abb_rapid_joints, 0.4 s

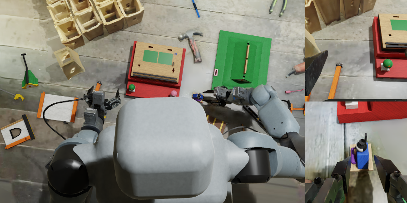R joints -68 45 -1 68 4 19 -48, 283 -232 50, 16 69 -71, 98 -22 1, 35. L joints 114 -75 -29 -122 -10 16 1, 300 199 236, 80 -14 -59, -16 -99 3, 101. Camera 13 18 1544, 17 -1 -99, -3 -100 0
T_ROB_R: MoveAbsJ [-67.5,45.1,-0.9,67.8,3.9,19.3,-48.0], vmax, fine, tool0;
T_ROB_R: g_MoveTo 35.3;
T_ROB_L: MoveAbsJ [113.8,-75.4,-29.3,-122.1,-10.1,15.7,0.6], vmax, fine, tool0;
T_ROB_L: g_MoveTo 101.4;

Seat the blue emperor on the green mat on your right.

T_ROB_R: MoveAbsJ [-66.6,46.7,-1.6,66.4,2.9,19.2,-47.4], vmax, fine, tool0;
T_ROB_R: g_MoveTo 35.4;
